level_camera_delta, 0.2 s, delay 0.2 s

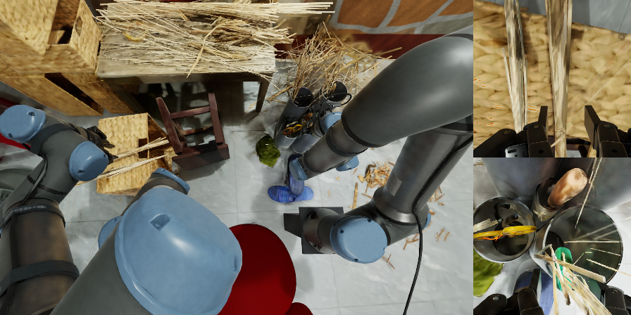R 369 862 345, 18 94 30, 98 -20 5, 48. L -434 675 187, -3 100 8, -35 -8 93, 37. Camera 1183, 1 97 24, 100 -1 0

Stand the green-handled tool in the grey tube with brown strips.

R501510503500500500499 L500500500500500500499
